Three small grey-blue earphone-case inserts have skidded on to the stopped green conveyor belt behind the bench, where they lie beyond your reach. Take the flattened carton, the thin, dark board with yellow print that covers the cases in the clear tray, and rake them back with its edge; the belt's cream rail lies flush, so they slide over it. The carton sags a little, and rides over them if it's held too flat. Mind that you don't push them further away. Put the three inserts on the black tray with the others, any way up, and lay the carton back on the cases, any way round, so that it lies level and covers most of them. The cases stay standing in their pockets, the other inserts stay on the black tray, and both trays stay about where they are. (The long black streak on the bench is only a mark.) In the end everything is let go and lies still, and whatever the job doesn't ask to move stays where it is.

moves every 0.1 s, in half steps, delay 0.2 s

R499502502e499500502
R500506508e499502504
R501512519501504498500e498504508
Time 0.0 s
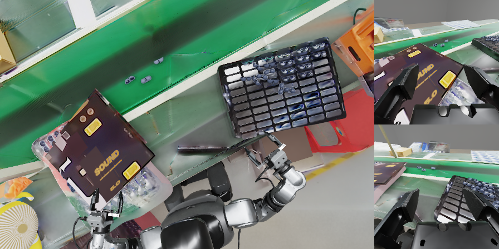C588 R552706238434525571574503568080e561713171 L424709190504523597600497496080e458717135

R502518532501506496500e496506514
R501526544501508496500e495508517
R497534551502508494500e494508521
R493542558501508490500e493510525
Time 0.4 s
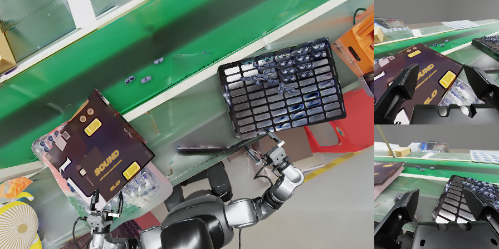C588 R552708241435525572575503566080e561714173 L424709190504523597600497496080e458717135

R485548566501508488500e492510531
R477552571502506484500e491510535
R466554574503504480500e488510536
R453556575506502477500e488510538
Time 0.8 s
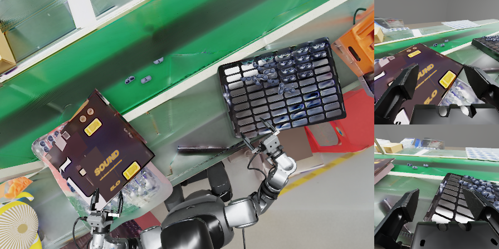C588 R551716252441528576579500562080e559716177 L424709190504523597600497496080e458717135

R439556573508498471500e485510540
R426552569513494468500e483508541
R412544566518490463500e482506545
R398538558524486463500e480504544
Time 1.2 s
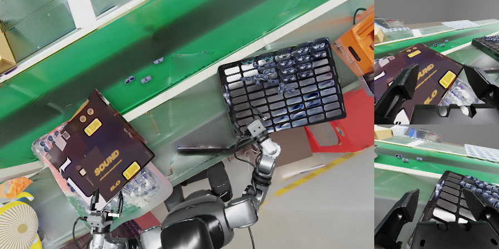C588 R543726265446534577579487560080e557718184 L424709190504523597600497496080e458717135

R383528550529480460500e478504546
R370518538535474460500e478502546
R359508525541468461500e476500545
R351500508547464463500e476498543
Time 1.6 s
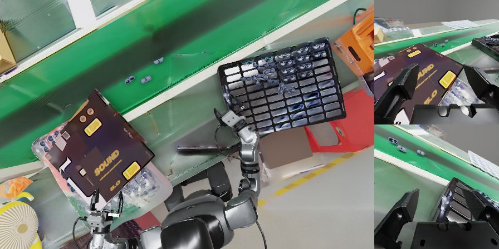C588 R526733275448535578568463563080e553719192 L424709190504523597600497496080e458717135

R343494492552458468500e474496543
R340490472555454471500e475494541
R343488452556448475500e475492539
R350490434556446477500e476490537
